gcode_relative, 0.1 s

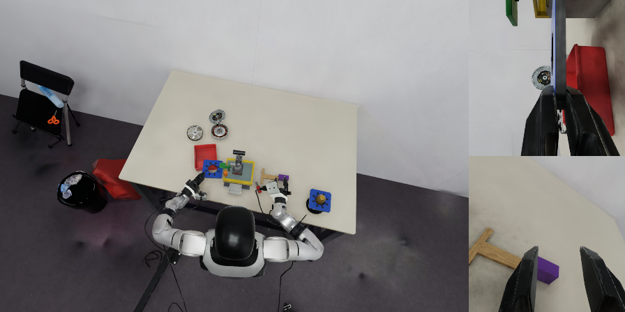R 338 -192 110, 99 -6 -12, 1 -85 53, 38. L 354 167 69, 83 -55 -3, -3 2 -100, 7. Camera -149 8 1193, 48 1 -88, 6 -100 2

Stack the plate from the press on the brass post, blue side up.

T1 G91 G1 X-9.3 Y7.9 Z8.2 A-5.1 B-1.6 C3.2 S34.2
T2 G91 G1 X-3.3 Y0.4 Z10.3 A-0.3 B-0.1 C1.7 S0.0
